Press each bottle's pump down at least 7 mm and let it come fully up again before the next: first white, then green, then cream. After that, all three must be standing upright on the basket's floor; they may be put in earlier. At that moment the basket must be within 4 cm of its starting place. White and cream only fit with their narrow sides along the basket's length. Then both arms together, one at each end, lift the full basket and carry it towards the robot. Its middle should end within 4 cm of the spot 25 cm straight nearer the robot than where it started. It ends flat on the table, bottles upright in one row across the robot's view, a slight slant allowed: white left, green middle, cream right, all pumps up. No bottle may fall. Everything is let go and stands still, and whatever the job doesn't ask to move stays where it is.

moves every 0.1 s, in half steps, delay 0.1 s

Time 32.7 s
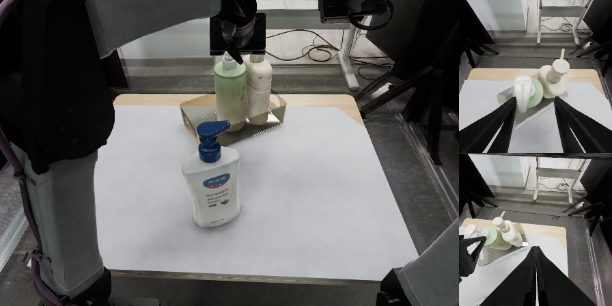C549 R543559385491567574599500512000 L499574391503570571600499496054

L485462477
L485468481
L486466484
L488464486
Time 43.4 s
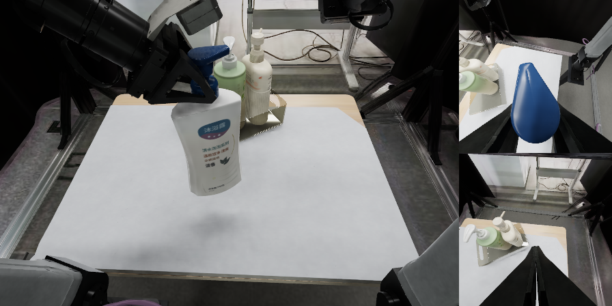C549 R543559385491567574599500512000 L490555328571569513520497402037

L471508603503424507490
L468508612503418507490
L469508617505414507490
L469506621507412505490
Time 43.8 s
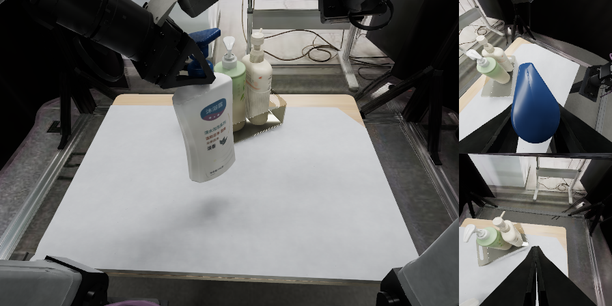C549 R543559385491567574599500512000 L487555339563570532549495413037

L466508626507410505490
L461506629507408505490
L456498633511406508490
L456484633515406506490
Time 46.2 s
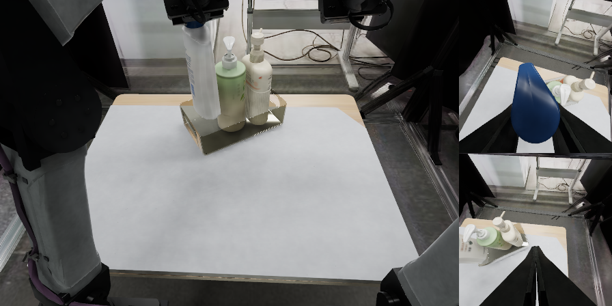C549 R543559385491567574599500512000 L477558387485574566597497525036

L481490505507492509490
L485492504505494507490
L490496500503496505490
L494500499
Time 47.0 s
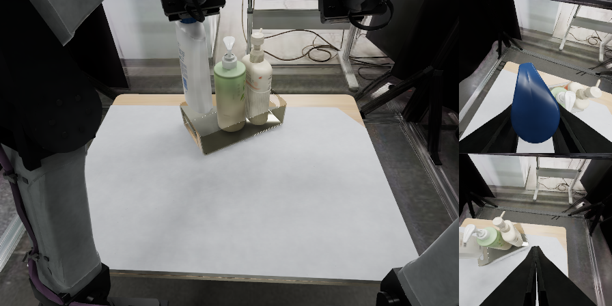C549 R543559385491567574599500512000 L475556388479570568596500529036

hold
L501498496
L500496498
L500494498
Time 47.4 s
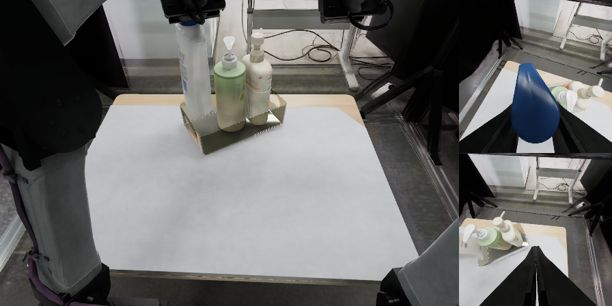C549 R543559385491567574599500512000 L475557388479571567596501529036

L500494498
L504510501
L509526506
L517558511
L524574514
L526582516505500495490
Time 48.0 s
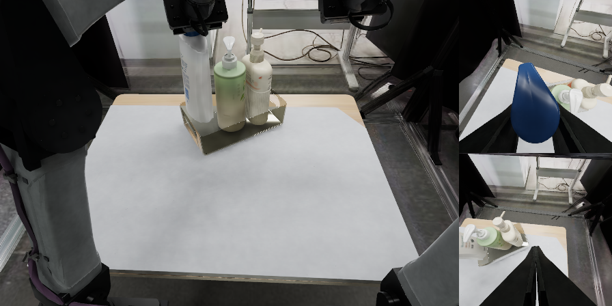C549 R543559385491567574599500512000 L476565389478573565596503529036

L527576519509500493490
L521558520513498492490
L517544519513498492490
L512526516513498494490
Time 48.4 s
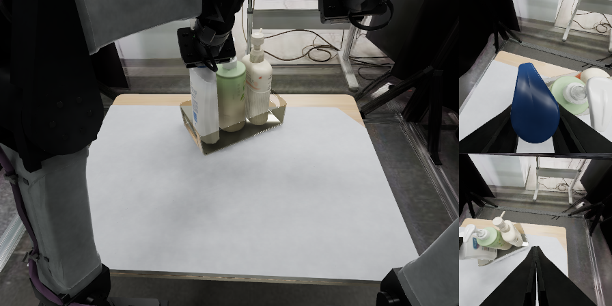C549 R543559385491567574599500512000 L479582389478574564596504528036

L506516515511498496490
L502540498496500497490
L499566480482504501490
L500564478479504503490
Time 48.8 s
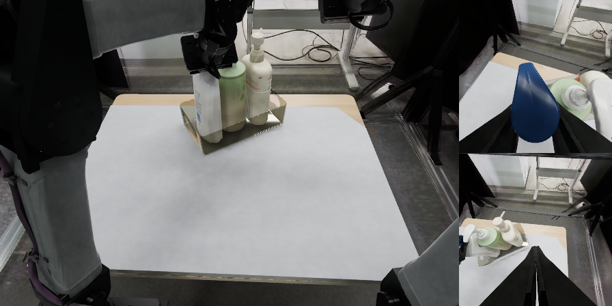C549 R543559385491567574599500512000 L479583391479571568596501529036

L501564480479504503490
L501564480477504502490
L501564480477504502490
L501564480477504502490
L501564480477504502490
L503530492490502500527
L503496505500500498527
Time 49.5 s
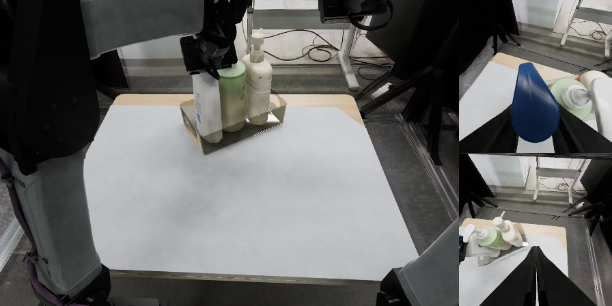C549 R543559385491567574599500512000 L479584391479570568596501529037

L503496505500500498524
L503494507
L507484493
L511472482
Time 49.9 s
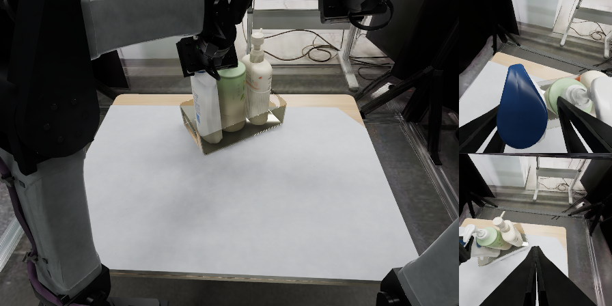C549 R543559385491567574599500512000 L479584391479570568596500529062

L516452462
L519430444
L516400440
L509380443
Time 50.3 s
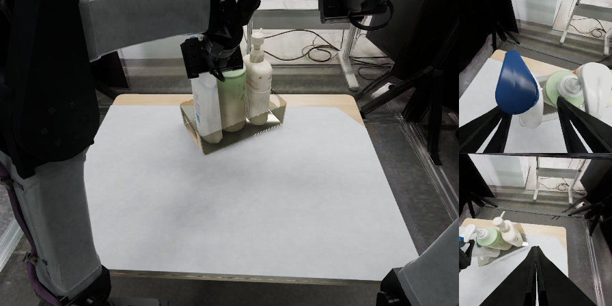C549 R543559385491567574599500512000 L483582386480572567596501528062

L499392455
L486420461
L481456469495496505500
L480476474495496507500
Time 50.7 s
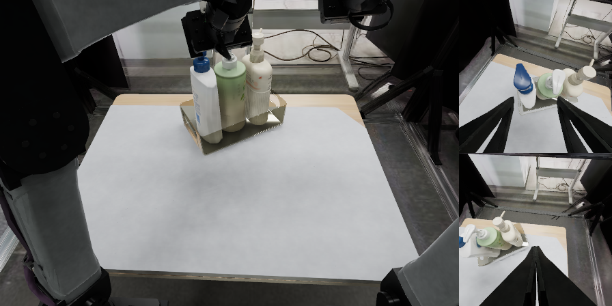C549 R543559385491567574599500512000 L486568382482570569596497528062

L485480481497498506500
L488478486
L490476488
L490476488
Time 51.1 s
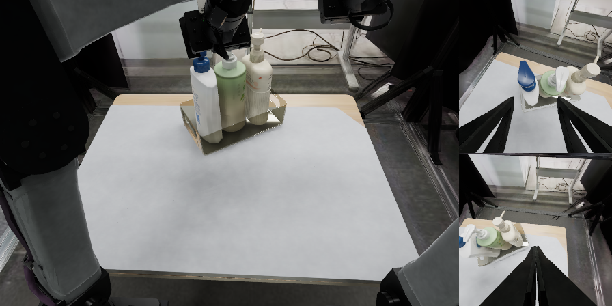C549 R543559385491567574599500512000 L485568380481571568596499528062

L491476491
L493478493
L495486495
L498494498
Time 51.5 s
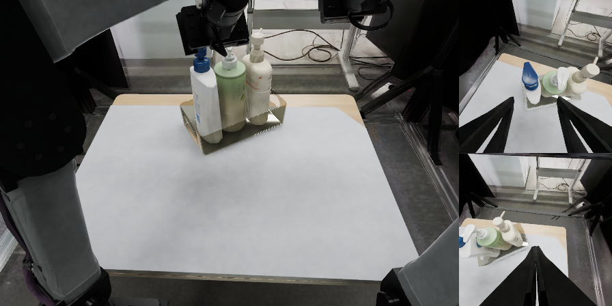C549 R543559385491567574599500512000 L484566379480571568596500529062

hold
L502504502
L502504502
L502504502
L502504502
L502504502
L502504502
L502504502
L502504502
R486502500500496500500 L490508498499500496463
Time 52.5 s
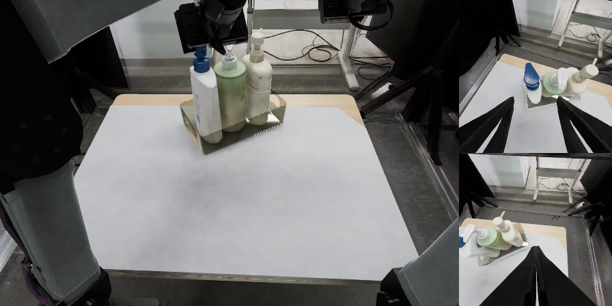C549 R543559385491567574599500512000 L484565379480570568596500529062

R470502499498492500500 L479510493499502492463
R432506497498484500500 L441524476495504479481
R397510496496478499500 L409530463493506467500
R363510496496470497500 L376532468491508454500
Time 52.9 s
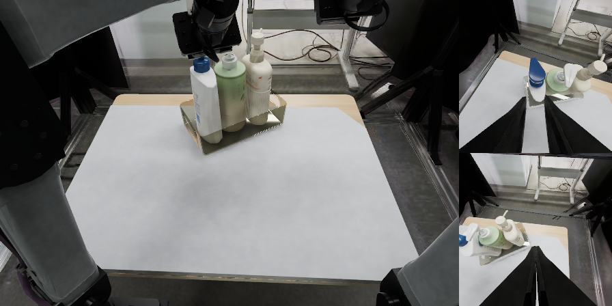C549 R538560384488568573599500516000 L478569376482573566595497530026

R349506496496468497500 L371534481492512446500
R348502498496468497500 L381542509488516445500
R349502496496470497500 L394554530482522447500
R357504495496472497500 L424554545483526455500
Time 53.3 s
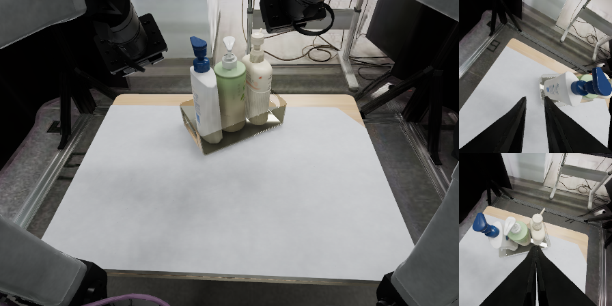C549 R513563384475570567594500535000 L449573372495579561590477537026

R363508494496472497500 L448554548482528461500
R384508493496476497500 L477534543489526470500
R402506494496480497500 L495518532492524476500
R428502493496486497500 L508508513495520483500
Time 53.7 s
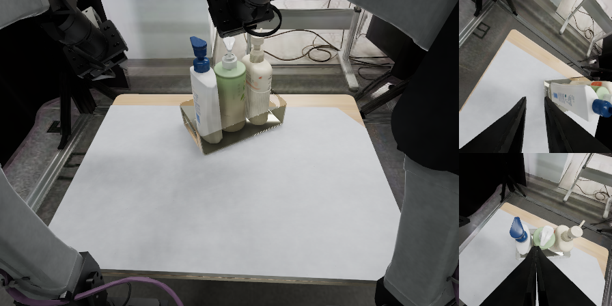C549 R491564383465571561587500549000 L435581380510583554587466536026

R448500494498488500500 L512506504496514487500
R471500493498492500500 L512510498495510491500
R483500493 L511512498495508491500
R486498496 L508512499497508493500
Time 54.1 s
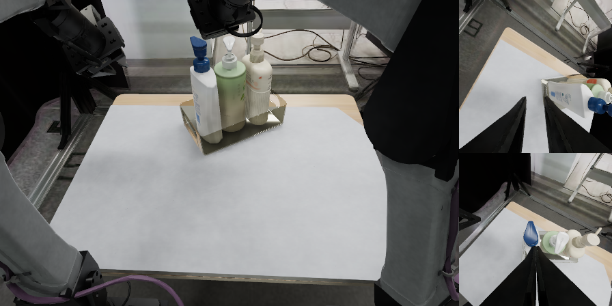C549 R485565383463572559585500553000 L436580381515583553587463533026

R486496496 L508510499497508493500
R486496496 L506510501499506496500
R486496496 L504508501
R488498496
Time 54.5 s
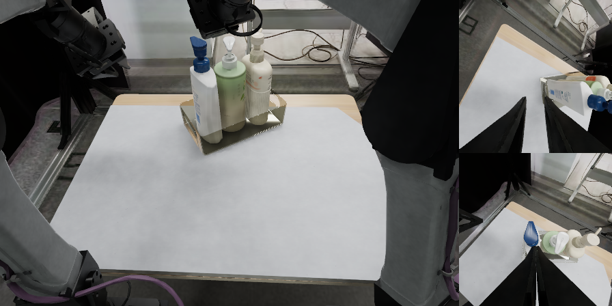C549 R485565383463572559585500553000 L437581381518583552587462531026

R490500496
R496500499
hold
hold
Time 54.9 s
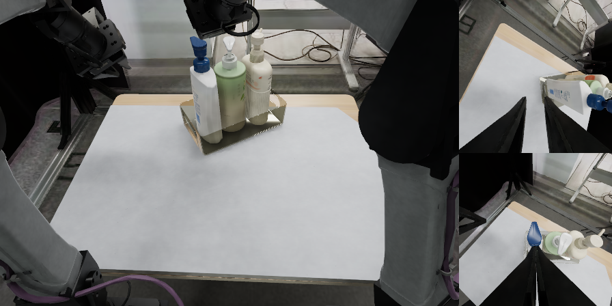C549 R483565382462572558584500554000 L437581381519583552587461530026

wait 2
R490496515
R477492531
R472502536
R477518527
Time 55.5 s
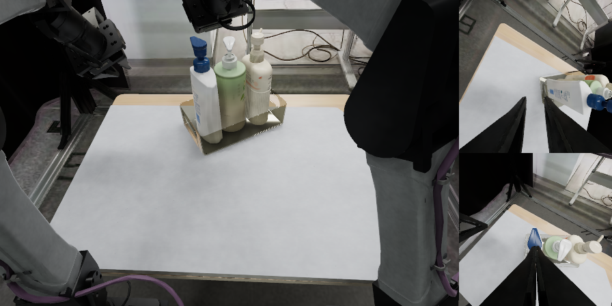C549 R481562386461570560584500554000 L437581381519583552587461530026

R491542507495502495500
R498548500494502497500
R508586485485502490500
R516612476478502486500
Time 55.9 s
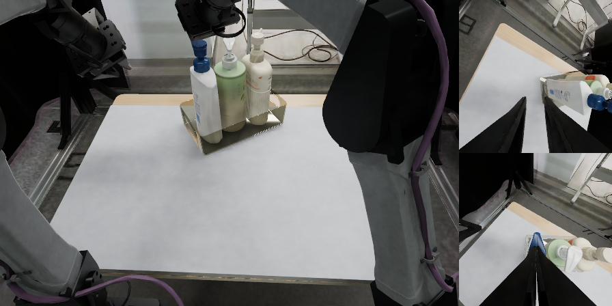C549 R478570388463574556584500555000 L437582381519583552587461530026

R526620464471502481500
R532650450460502473500
R540664442450502468500
R545678432443502463500
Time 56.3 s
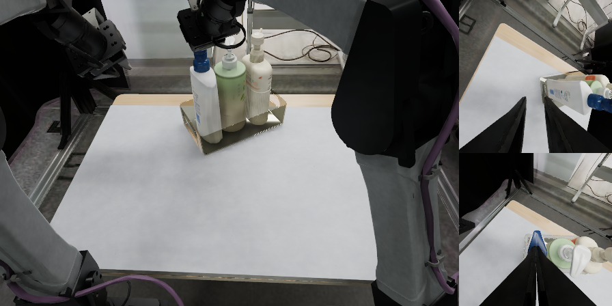C549 R478573388462573557583500555000 L437582381519583552587461530026

R545676432443502463500
R545676432443502463500
R545676432443502463500
R545676432443502465500
R537650445452502470500
R529624458461502476500
R521582473473502481500
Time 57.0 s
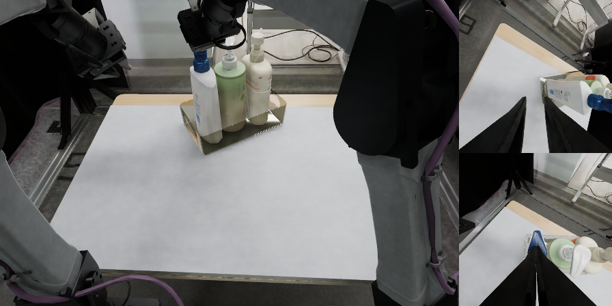C549 R478574388462572558583500555000 L437582381519583552587461530026

R510540485485502490500
R505492495495502495500
R502454502502502500500
R502446500
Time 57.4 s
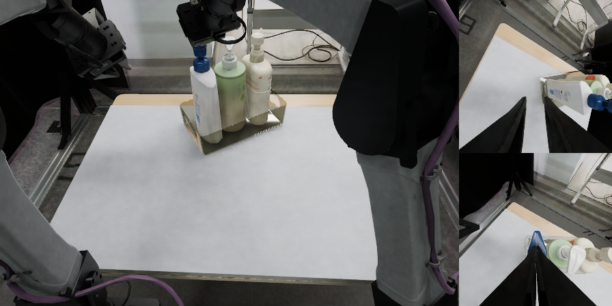C549 R478570388461572558583500555000 L437582381519583552587461530026

R504438499
R552464518494512497500
R599502538491522494500
R611554540485524492500
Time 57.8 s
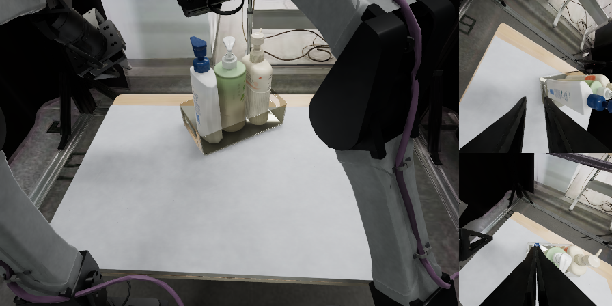C549 R478557391460568562584500554000 L437582381519583552587461530026

R608572546489526494500
R565570527494516497500
R527532510508508503500
R513534492504504501500
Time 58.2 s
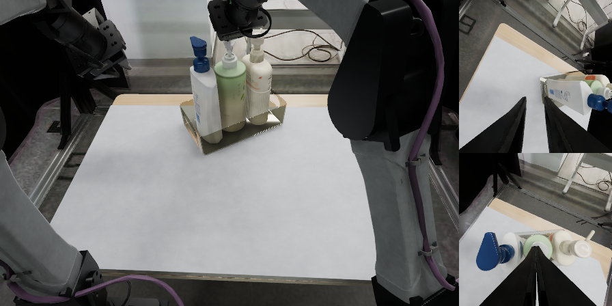C549 R493574397471577557589501545000 L437582381519583552587461530026

R520590475485504492500
R524628463470504485500
R533660449455504479500
R536672437446504473500
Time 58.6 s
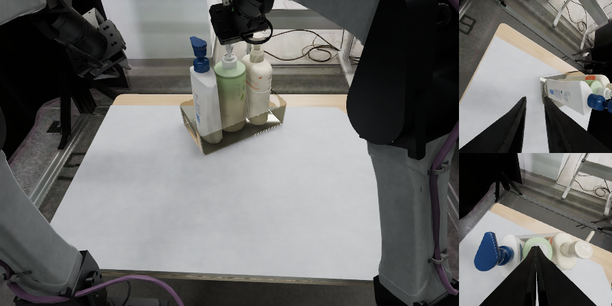C549 R493576397469573561589500545000 L437582381519583552587461530026

R542680426438504470500
R542678426438504470500
R542676426438504470500
R542676426440502470500
R542676426440502470500
R536652439449504476500
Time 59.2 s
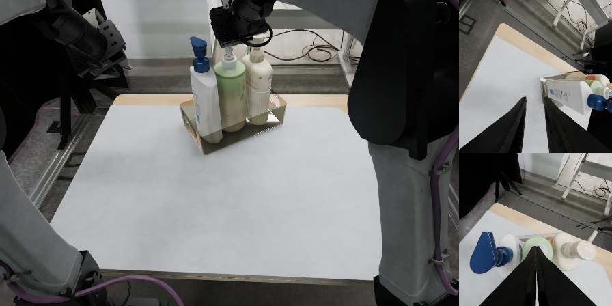C549 R493576397469572562589500545000 L437582381519583552587461530026

R530626454459504479500
R521584469470504485500
R514542486483504491500
R511494496492504497500
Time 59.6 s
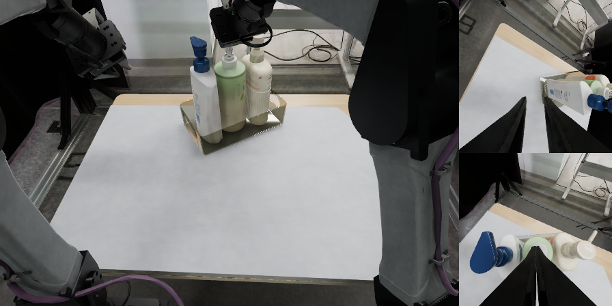C549 R493576397469572562589500545000 L437582381519583552587461530026

R506454503502504500500
R508448501
R508438499
R555460521496514497500
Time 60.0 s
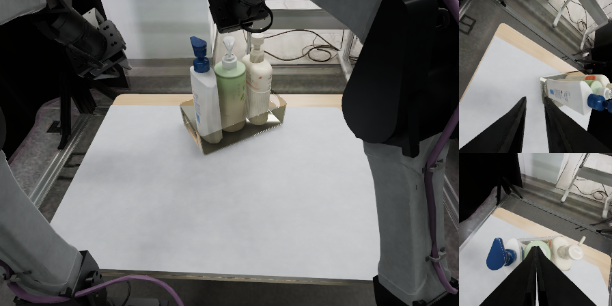C549 R493567398468570564589500545000 L437582381519583552587461530026

R603494541492524497500
R617546543487526494500
R614574545486526496500
R567584525490516496500
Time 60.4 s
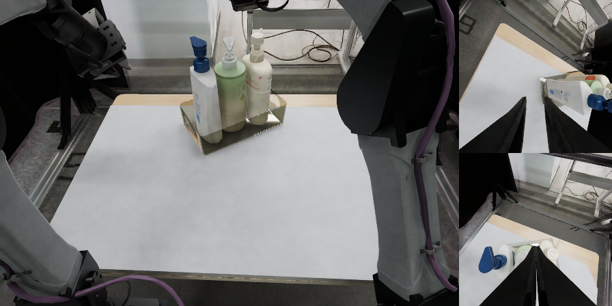C549 R504563404474570566593500537000 L437582381519583552587461530026

R526570512498508500500
R508572491494504497500
R510586473485502495500
R517622458469502489500
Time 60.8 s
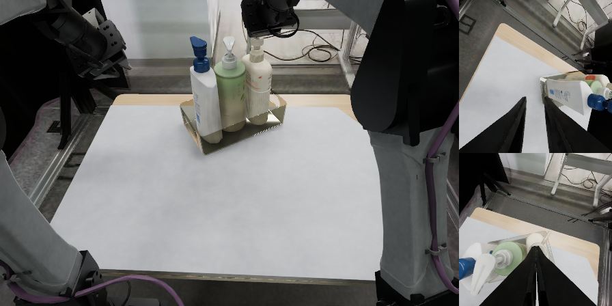C549 R510576406478574564594500533000 L437582381519583552587461530026

R521662445452502484500
R525676431442502481500
R529682422437502478500
R529680422437502478500
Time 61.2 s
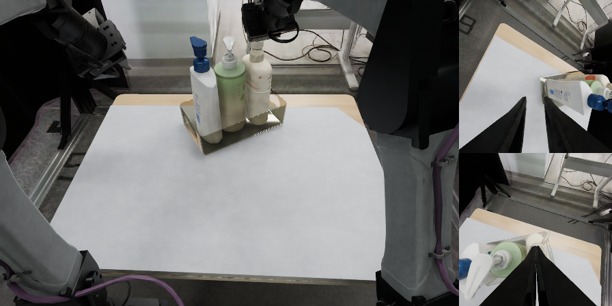C549 R510578406477573565594500533000 L437582381519583552587461530026

R529680422436502480500
R529680422436502480500
R529680422437502478500
R524654437446502481500
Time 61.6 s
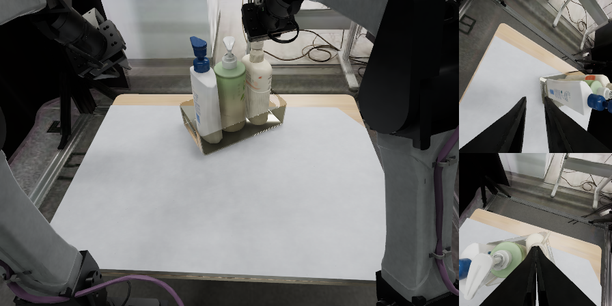C549 R510578406477572565594500533000 L437582381519583552587461530026

R520628451458502485500
R513586468469502489500
R509544483483502495500
R505498493492502497500
R502456502502502500500
R504446501
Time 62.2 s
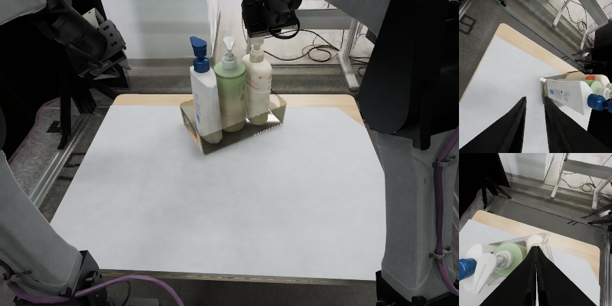C549 R510575406477572566594500533000 L437582381519583552587461530026

R504440499
R505462493494502497500
R508492489492502497500
R508524485486502496500
